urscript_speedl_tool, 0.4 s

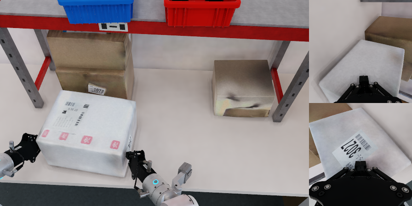R -76 776 405, -51 38 77, -9 87 -49, 0. L -341 775 456, 39 49 78, 9 -86 50, 0. Camera 868, 0 79 61, 100 0 0

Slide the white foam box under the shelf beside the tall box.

speedl(in_tool([0.170, -0.009, -0.122, -0.02, 0.13, -0.04]), a=5) # right
rq_move(255) # right
speedl(in_tool([-0.199, -0.004, 0.056, -0.01, 0.04, -0.05]), a=5) # left
rq_move(255) # left
